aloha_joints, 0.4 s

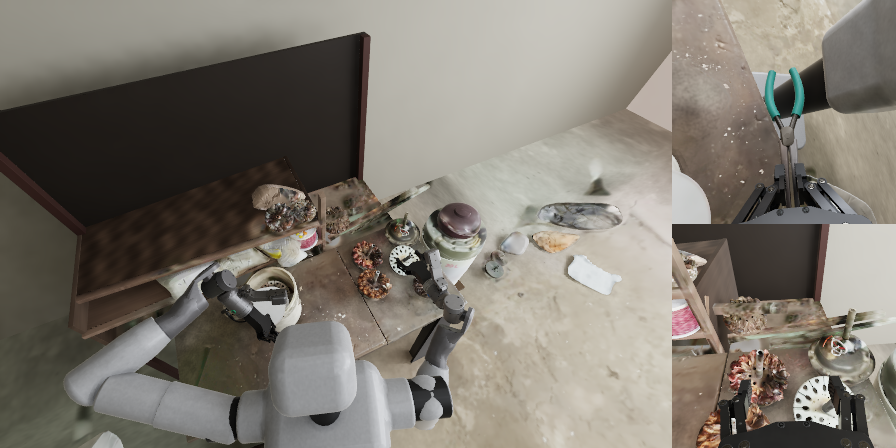R joints -1 8 33 -124 -7 47 55, 471 -321 261, 93 28 -25, 29 -96 1, 72. L joints -140 67 135 -120 -65 46 -76, 222 152 263, -36 -50 -79, -91 1 41, 10. Camera -96 -37 1216, 62 -3 -79, -8 -100 -3
[-2.452, 1.175, 2.351, -2.095, -1.131, 0.797, -1.333, 0.13, -0.018, 0.142, 0.583, -2.167, -0.116, 0.828, 0.966, 1.00]

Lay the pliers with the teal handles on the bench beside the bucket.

[-2.263, 1.253, 2.324, -2.155, -1.062, 0.663, -1.333, 0.00, -0.018, 0.142, 0.583, -2.167, -0.116, 0.828, 0.966, 1.00]
